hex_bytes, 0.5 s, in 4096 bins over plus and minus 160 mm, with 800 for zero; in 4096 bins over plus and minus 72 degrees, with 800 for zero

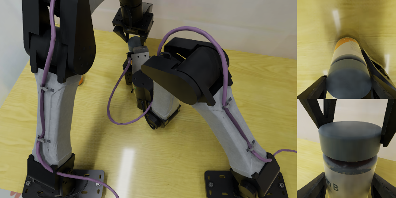R -40 558 453, -17 7 98, 98 -2 18, 50. L -42 496 465, 2 100 0, 96 -3 -29, 49. Camera 600, 0 89 46, 100 0 0

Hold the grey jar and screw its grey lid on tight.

80081F7FC7E5800800E4383F84A7B57C982B9187FB
